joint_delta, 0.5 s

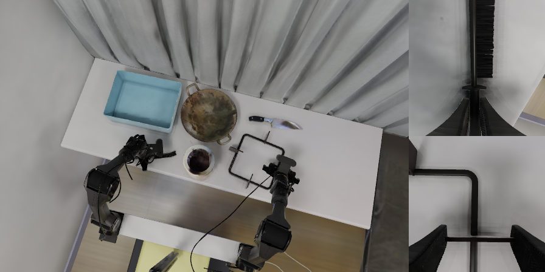R joints -10 105 -48 10 4 -11, 397 -365 59, 56 -9 -82, -16 -99 0, 66. L joints -10 111 -57 -1 42 59, 315 241 14, 2 0 -100, -94 -35 -2, 11. Camera 77 -96 1484, 26 7 -96, 24 -97 0

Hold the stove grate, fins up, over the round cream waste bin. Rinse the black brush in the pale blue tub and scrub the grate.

R471397353547767372459 L513299476502587523489
